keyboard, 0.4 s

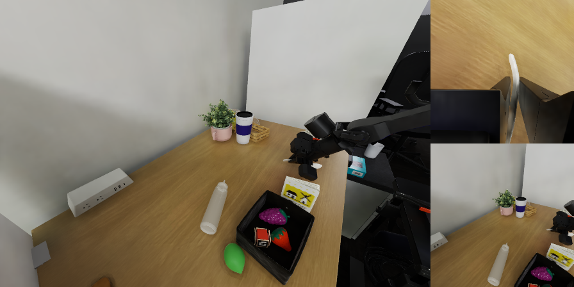R 298 402 485, -40 77 49, 26 -41 87, 5. Camera 652, -2 53 85, 100 4 0

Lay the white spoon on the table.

> d1 f12 x5
